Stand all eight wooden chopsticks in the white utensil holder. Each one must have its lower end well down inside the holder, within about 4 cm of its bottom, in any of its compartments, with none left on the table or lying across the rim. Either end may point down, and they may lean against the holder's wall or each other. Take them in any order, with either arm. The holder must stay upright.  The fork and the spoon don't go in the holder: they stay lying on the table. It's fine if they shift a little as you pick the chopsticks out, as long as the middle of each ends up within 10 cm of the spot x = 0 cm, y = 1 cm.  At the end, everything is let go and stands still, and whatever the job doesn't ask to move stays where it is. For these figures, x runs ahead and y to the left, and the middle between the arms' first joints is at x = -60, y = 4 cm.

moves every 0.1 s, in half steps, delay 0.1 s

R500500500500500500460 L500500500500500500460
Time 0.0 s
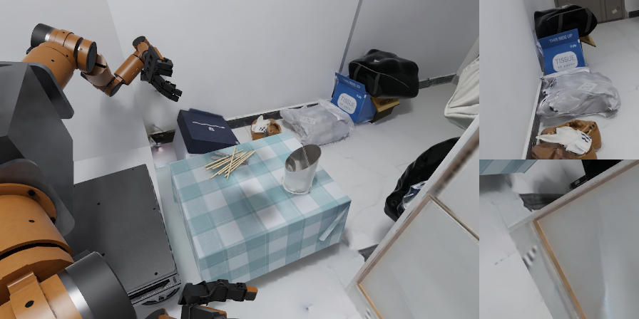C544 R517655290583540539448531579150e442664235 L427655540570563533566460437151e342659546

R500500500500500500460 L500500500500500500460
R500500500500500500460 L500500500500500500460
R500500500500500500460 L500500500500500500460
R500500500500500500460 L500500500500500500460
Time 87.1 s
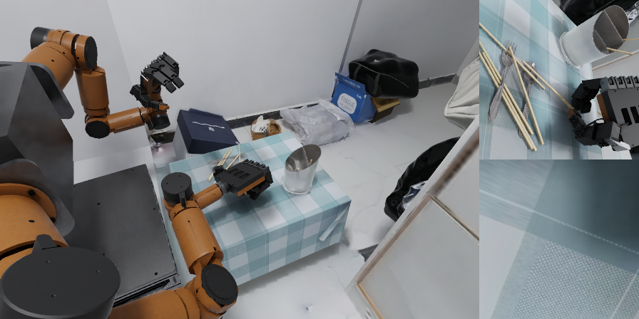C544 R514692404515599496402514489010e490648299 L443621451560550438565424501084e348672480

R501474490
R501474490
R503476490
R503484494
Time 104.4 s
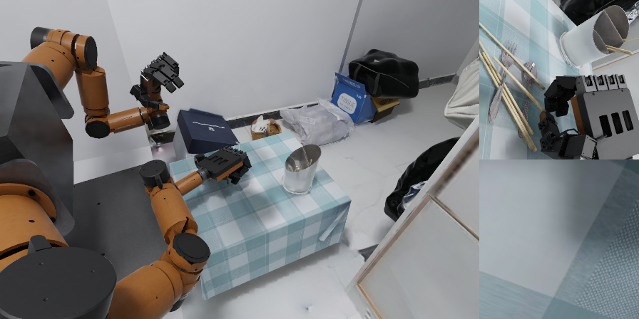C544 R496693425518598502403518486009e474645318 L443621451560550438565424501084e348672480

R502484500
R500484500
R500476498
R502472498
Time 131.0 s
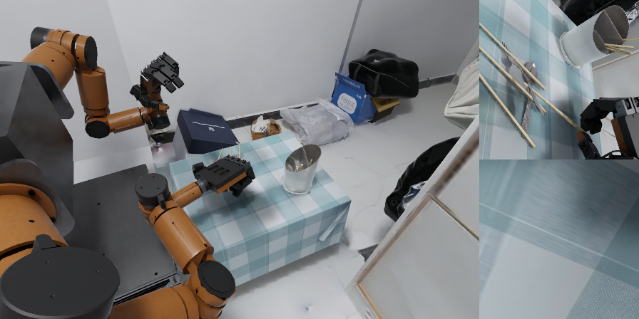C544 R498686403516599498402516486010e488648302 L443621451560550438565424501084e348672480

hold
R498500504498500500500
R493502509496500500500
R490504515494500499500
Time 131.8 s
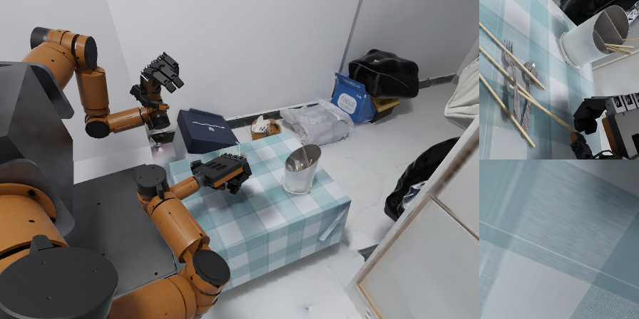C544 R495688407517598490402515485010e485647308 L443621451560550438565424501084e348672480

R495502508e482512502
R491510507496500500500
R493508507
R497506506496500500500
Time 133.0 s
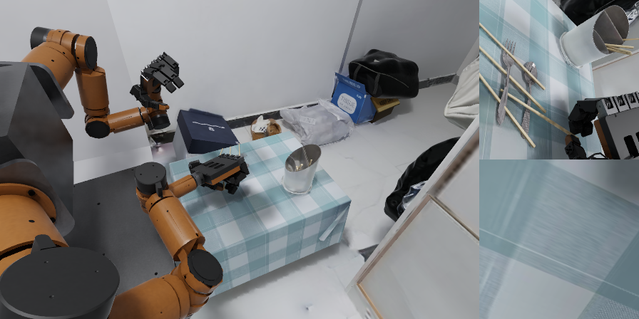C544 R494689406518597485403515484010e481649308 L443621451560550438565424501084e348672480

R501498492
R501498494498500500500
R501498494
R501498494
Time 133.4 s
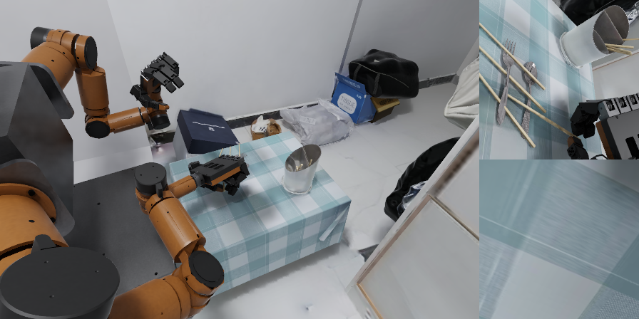C544 R494689405518597485403515484010e482649308 L443621451560550438565424501084e348672480

R502500496
R502500496
R500498496498500500500
R500498496
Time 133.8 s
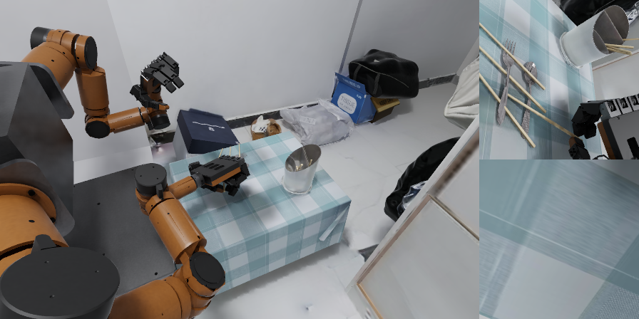C544 R494689404518597484403515483010e483649307 L443621451560550438565424501084e348672480

R500498496
R500498496
R500498496498500500500
R500498496e494508495
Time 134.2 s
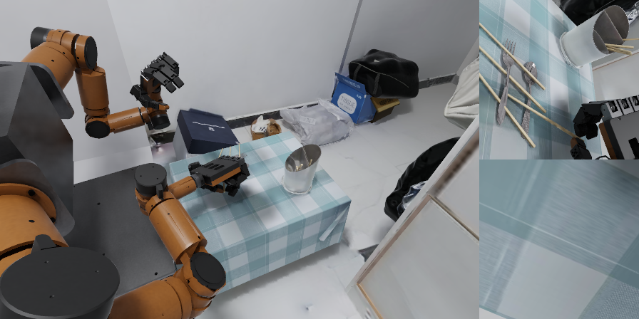C544 R494688403518597483403515483010e483649307 L443621451560550438565424501084e348672480

R500498496e495508493
R498500496
R500500496
R500500496498500500500
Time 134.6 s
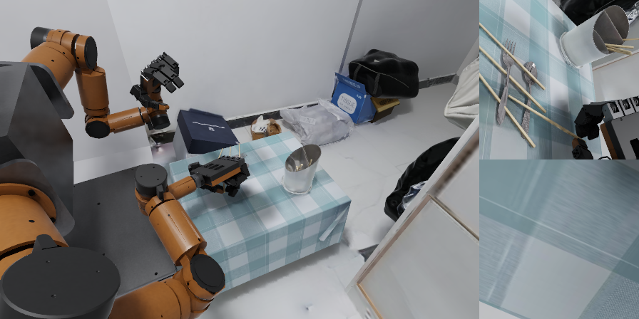C544 R494688402518597483403515483010e483650306 L443621451560550438565424501084e348672480

hold
hold
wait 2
R501492494
R501484488
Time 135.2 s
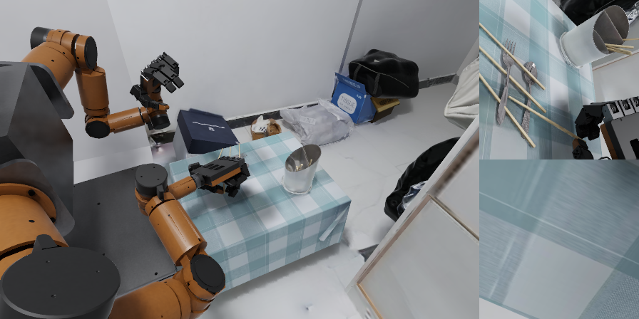C544 R494687401518597482403515483010e483650306 L443621451560550438565424501084e348672480

R501476490
R501474494
R500472496
R500472496
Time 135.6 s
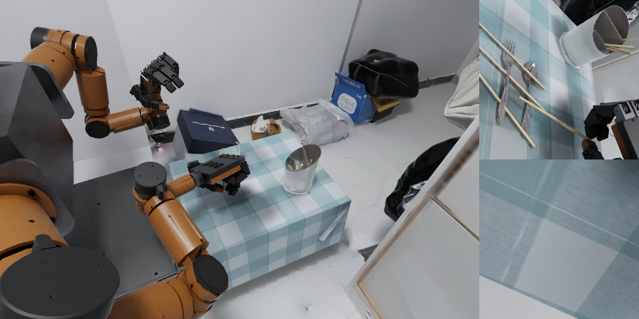C544 R494681400518597482403515483010e484649305 L443621451560550438565424501084e348672480

R502480498e494506497
R502492500e492510495
hold
hold
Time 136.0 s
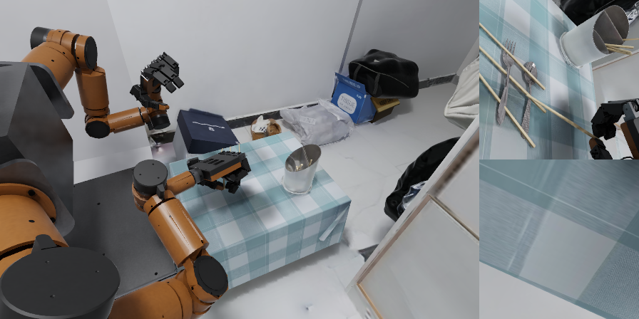C544 R495679399518597482403515483010e484649305 L443621451560550438565424501084e348672480

hold
R502498502e500500500
R505490509502498498500e500500498
R512480517506496497500e503502494
R521470525509494493500e505502492
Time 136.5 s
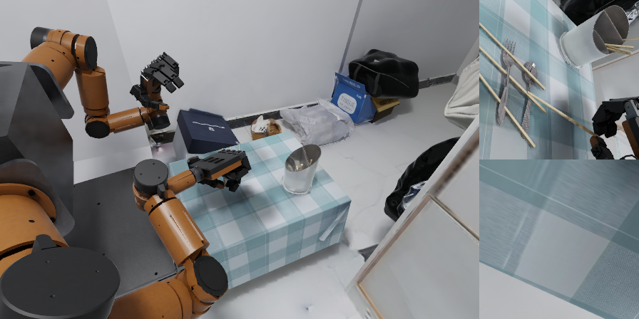C544 R496676402521597486403518481010e485650304 L443621451560550438565424501084e348672480

R529460529511494489500e507502491
R535450532513492487500e507504489
R540440535514490485500e508504485
R546430535514490481500e508504483
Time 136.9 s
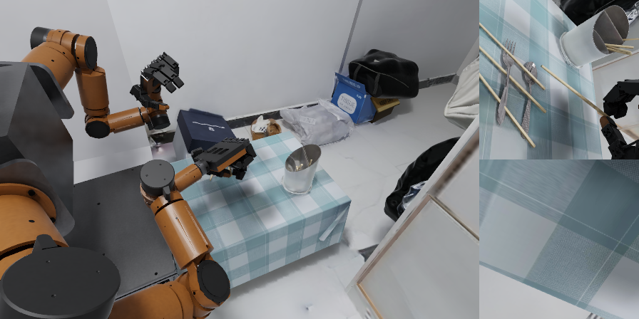C544 R503666409530595496407528477010e486650302 L443621451560550438565424501084e348672480

R549422534517490478500e510504483
R551418528515490473500e510504479
R556412522513490469500e511506477
R557408516513490469500e511506475
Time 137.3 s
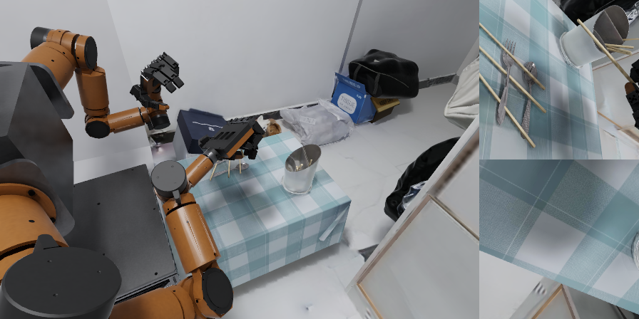C544 R514647416549587510417550474010e488651298 L443621451560550438565424501084e348672480

R555406508512490465500e511506473
R554408502508490461500e511506473
R553412494505492458500e511506473
R548418487503494458500e509506473
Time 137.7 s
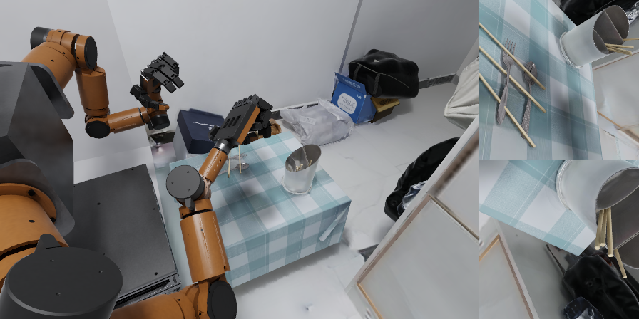C544 R526624417574565521441576472010e491653291 L443621451560550438565424501084e348672480

R544424483499494456500e509506473
R543436479495496455500e509504473
R541448476491498457500e509504473
R537458474487498456500e507504473
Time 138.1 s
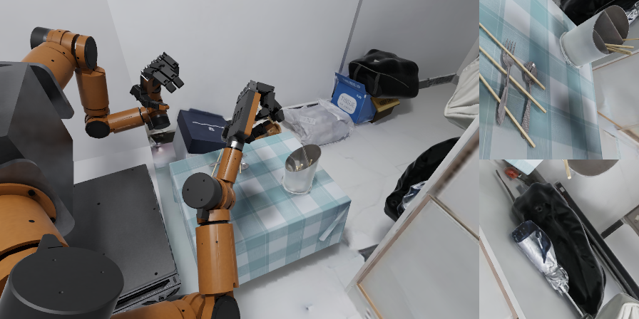C544 R534612413589540521468589467010e493653286 L443621451560550438565424501084e348672480

R535470472487498456500e507504471
R536484470482500460500e505504472
R534494470479502457500e505504474
R536502470480500466500e494512481
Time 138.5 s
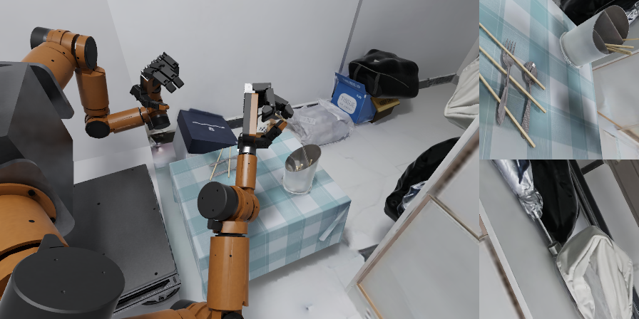C544 R541607407598511518498589455010e494654280 L443621451560550438565424501084e348672480

R536516470477502469500e498506478
R536520468475504469500e503502476
R536524468477502473500e502502478
R534526468479502475500e502502480
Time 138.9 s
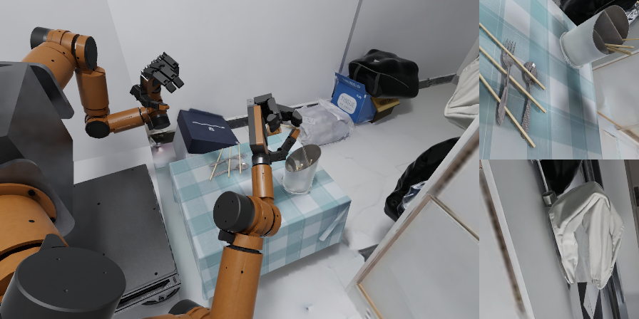C544 R548612400598492517517578440010e494655275 L443621451560550438565424501084e348672480

R534528468478504481500e502502482
R529528471480504484500e502502484
R525524475485502486500e501502488
R521522478487502491500e501500490
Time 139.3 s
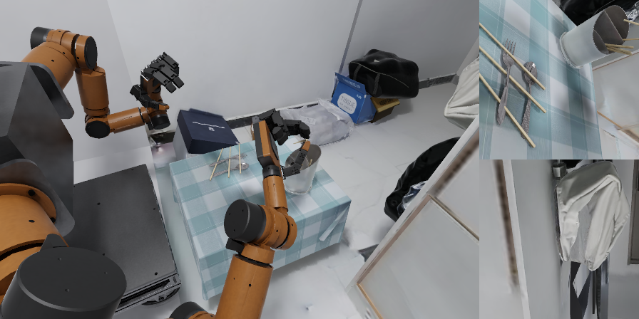C544 R555618394597482517525565429010e495655272 L443621451560550438565424501084e348672480

R516516486491502493500e501500492
R509508491494502495500e500500496
R502504496e500500498
hold
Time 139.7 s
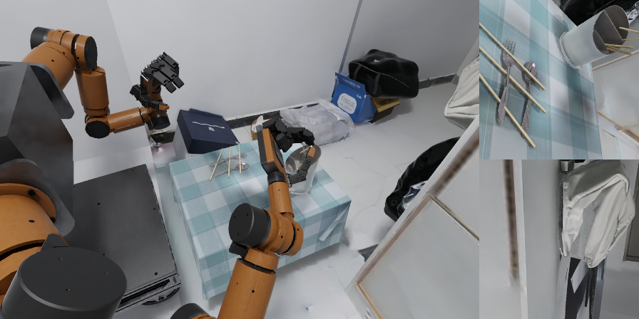C544 R557620392596479517526561425010e495655271 L443621451560550438565424501084e348672480

hold
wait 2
R504532521492498501500e503496510
R508606559476496499500e508490533
R506656577464494496500e509486547
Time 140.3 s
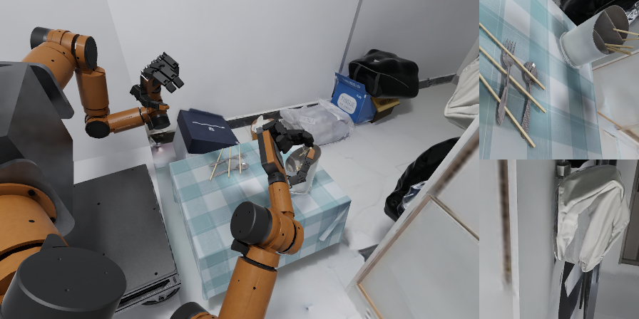C544 R558631398596480520527554421010e495654273 L443621451560550438565424501084e348672480

R502628557470494497500e508488539
R501554524488498499500e504494519
R499510506
hold
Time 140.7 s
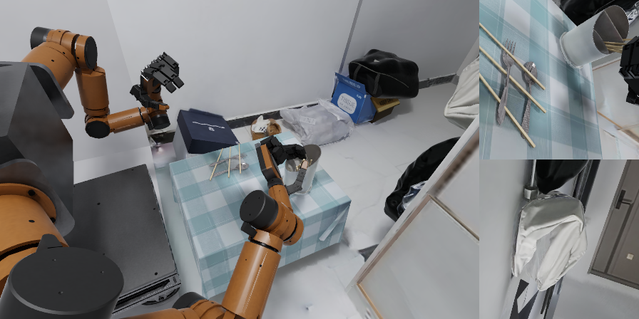C544 R558647405595481524530543415010e496653279 L443621451560550438565424501084e348672480

hold
hold
R500500500500500500516
R500500500500500500516
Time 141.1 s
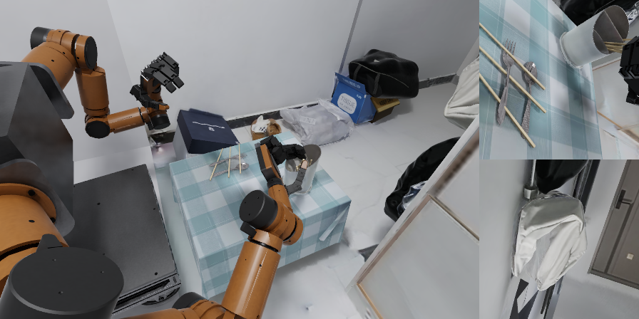C544 R558647405595481524530543415021e496653279 L443621451560550438565424501084e348672480

hold
hold
hold
hold
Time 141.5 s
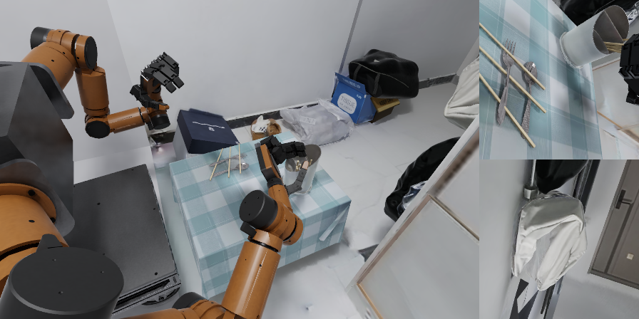C544 R558647405595481524530543415026e497653278 L443621451560550438565424501084e348672480

hold
R501490494
R499478488
R500476486
R499480488
R499478488
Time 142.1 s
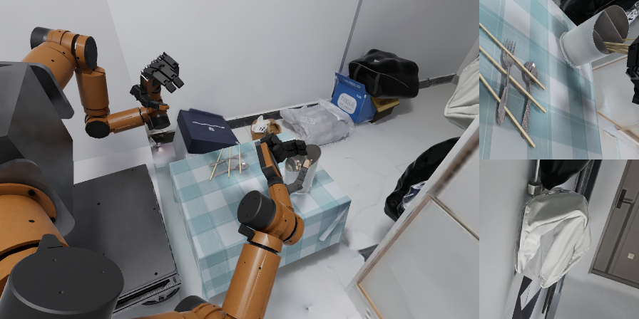C544 R558642402595482524530543415026e498652276 L443621451560550438565424501084e348672480

R498476486
R498476486
R499480488
R501490494
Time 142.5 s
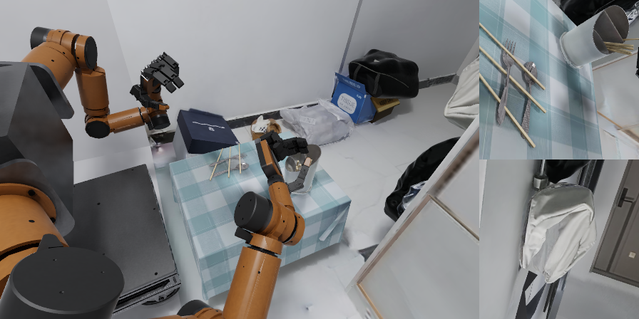C544 R557637400595482524530543415025e499651274 L443621451560550438565424501084e348672480

hold
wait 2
R498498502500500502500e502498500
R491498511503498506500e502498504
R481498524509498511500e499498512
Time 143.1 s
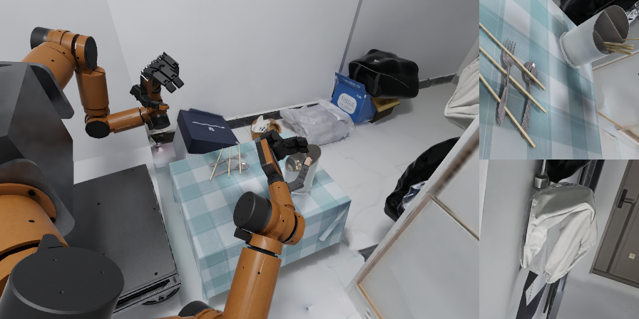C544 R556637401595483525530545416025e499651275 L443621451560550438565424501084e348672480

R472498537512500517500e498500518
R463498546513498524500e497498524
R456498553515498528500e497496528
R451500559516498534500e494496532
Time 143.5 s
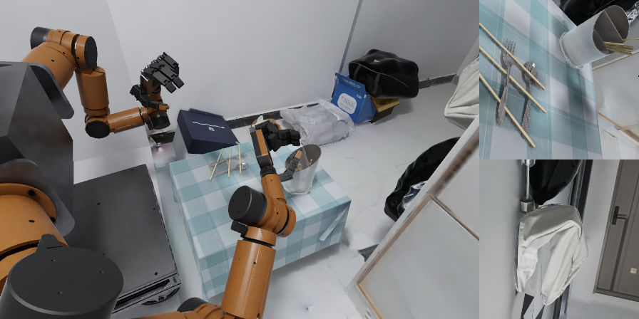C544 R549636410597498524521558421026e498650279 L443621451560550438565424501084e348672480

R445504562518498538500e494496536
R443510564517502542500e492496537
R438516566517502544500e489494541
R435522563517502548500e489494543
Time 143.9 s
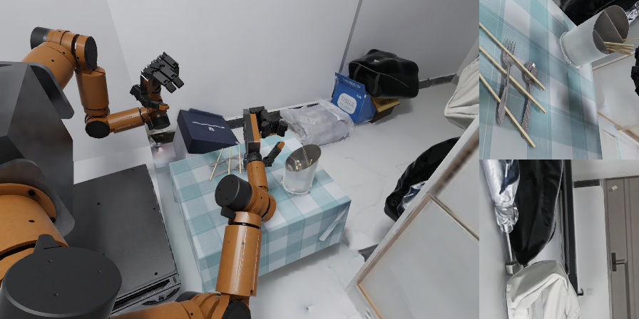C544 R535639425592530525495573432026e496649288 L443621451560550438565424501084e348672480

R437532559514504552500e487492545
R436538555510506551500e485490547
R436548551508508555500e485488547
R437552545506512551500e485484547
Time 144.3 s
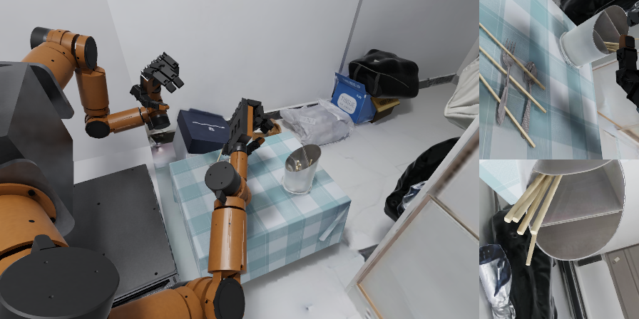C544 R523647436576560524465570438026e493648297 L443621451560550438565424501084e348672480

R440558536505514549500e481486546
R441566526503516549500e479488544
R444570518499518544500e477486544
R449570508498520540500e477486544
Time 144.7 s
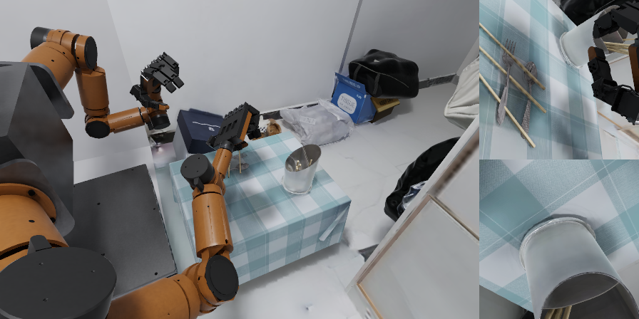C544 R511661441552584517434552446026e489645306 L443621451560550438565424501084e348672480

R454570499498522538500e475486540
R459568491496522534500e476486538
R464562484495524528500e476486536
R468556478495524524500e476486534
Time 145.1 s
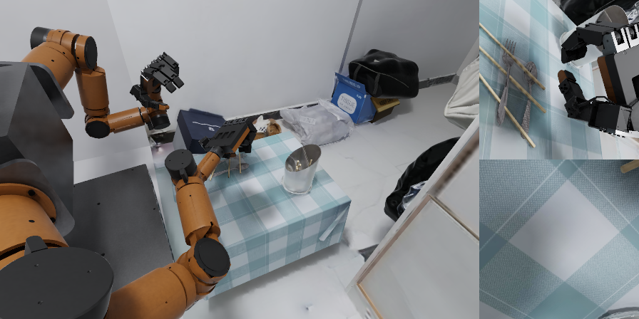C544 R502676439530595508414531460025e484642314 L443621451560550438565424501084e348672480

R475550475496522520500e479488528
R481544472496522516500e479490524
R485534474497520512500e482490520
R487528476497516510500e486492517
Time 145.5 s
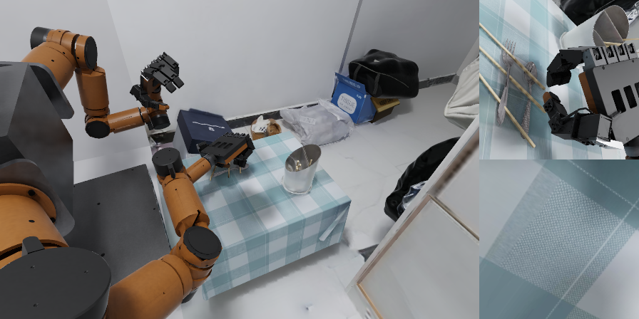C544 R498686433518598501405518475025e480640320 L443621451560550438565424501084e348672480

R490522479499512506500e489494513
R496514483500510504500e491494509
R497508490498506502500e495496506
Re498498502
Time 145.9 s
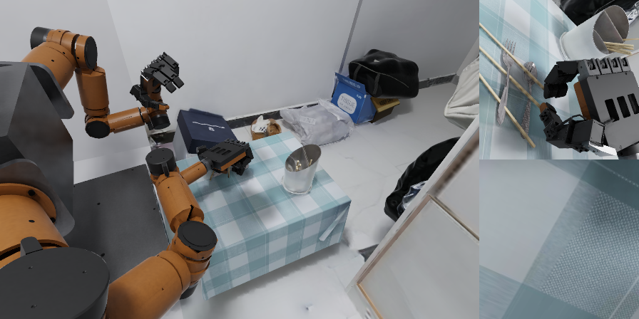C544 R497690430515599499403514482025e478639322 L443621451560550438565424501084e348672480

hold
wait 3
R500510500
R500518500
R500520500
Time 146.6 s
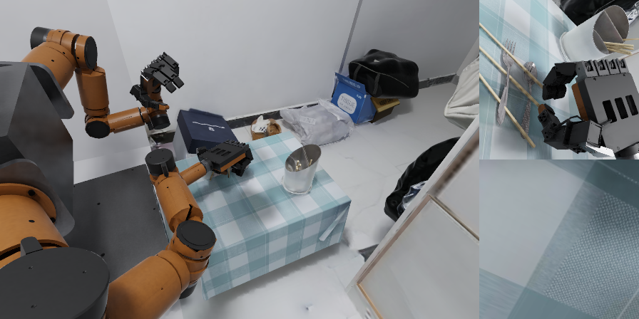C544 R497692430515599498403514482025e476639322 L443621451560550438565424501084e348672480

R500518500e481524490
R500516500e481526488
R498516498
R500510500
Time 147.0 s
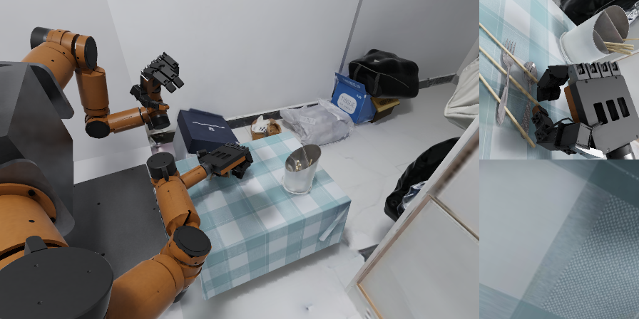C544 R497695430515599498403514482025e474642321 L443621451560550438565424501084e348672480

R500506500500500500493
R498502500500500500493
hold
hold
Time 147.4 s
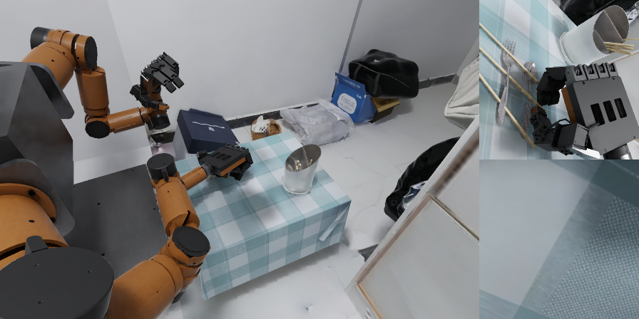C544 R497696430515599498403514482018e473643321 L443621451560550438565424501084e348672480

R500500500500500500492
R500500500500500500492
hold
hold
